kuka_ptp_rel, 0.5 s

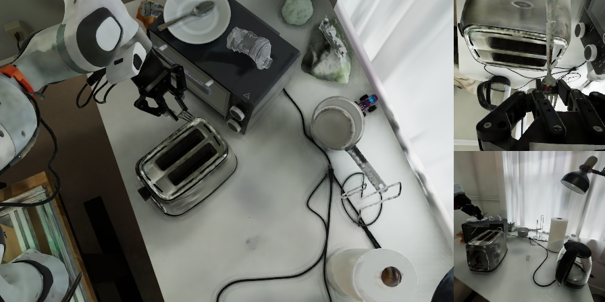R joints 17 9 23 -115 -43 102 125, 500 208 296, 22 -60 -77, 92 40 -5, 26. Camera 475 -121 1256, 9 20 -98, 91 -41 0

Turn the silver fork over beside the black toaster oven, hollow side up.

PTP_REL {A1 10.37, A2 11.62, A3 2.01, A4 6.17, A5 -8.31, A6 -15.23, A7 12.96}
GRIP(0.1)
